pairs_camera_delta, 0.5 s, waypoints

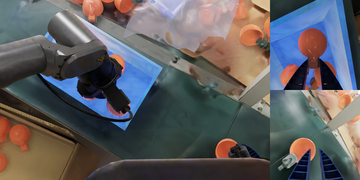R 273 158 866, -2 -48 88, 85 -46 -24, 20. L -78 4 921, 12 37 92, -75 64 -16, 26. Camera 930, 0 -29 -96

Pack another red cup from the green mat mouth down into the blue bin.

R: position x=+0 y=-5 z=+8 rotation rx=+0.1 ry=-0.1 rz=+0.0 grip=-20 | L: position x=+1 y=+7 z=+16 rotation rx=-0.1 ry=+0.1 rz=-0.1 grip=+12
